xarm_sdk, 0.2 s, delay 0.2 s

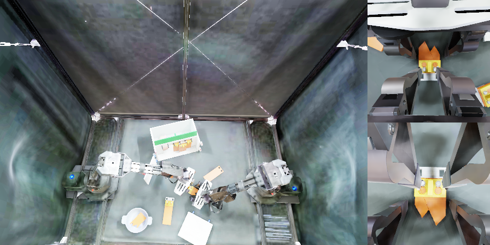R -44 -71 16, 21 37 -91, 89 -46 1, 59. L -24 -41 41, -11 -23 -97, -87 49 -2, 21. Camera -238 6 1242, 46 0 -89, 2 -100 2
right.set_servo_cartesian([-44.5, -71.3, 16.0, 179.1, -25.0, 62.7])
right.set_gripper_position(831)
left.set_servo_cartesian([-24.5, -41.3, 41.3, -178.9, -14.8, -119.8])
left.set_gripper_position(300)

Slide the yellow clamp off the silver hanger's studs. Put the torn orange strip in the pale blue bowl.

right.set_servo_cartesian([-44.4, -71.1, 16.1, 179.3, -25.1, 62.4])
right.set_gripper_position(849)
left.set_servo_cartesian([-25.2, -42.3, 29.6, -179.2, -14.3, -119.6])
left.set_gripper_position(276)
